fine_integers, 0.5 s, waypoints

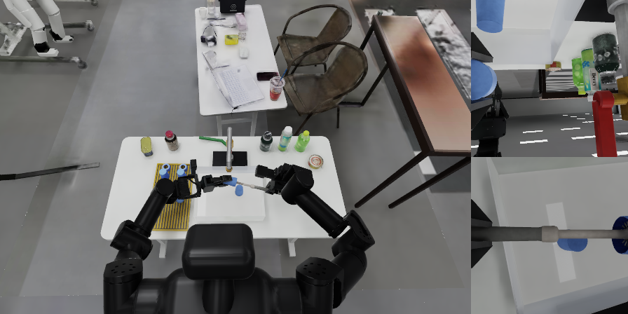R 456 -206 130, 6 29 -95, 98 -17 1, 15. L 492 -14 154, 25 -95 -16, -3 -17 98, 39. Camera -7 -29 1252, 49 -1 -87, -1 -100 1
45629,-20559,12965,-22454,-18845,-3475,1479,49189,-1358,15402,17286,1620,2403,3889

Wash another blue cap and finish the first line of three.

44453,-26338,12013,-22513,-18816,-3435,0,49211,-1342,15401,17294,1620,2406,2166
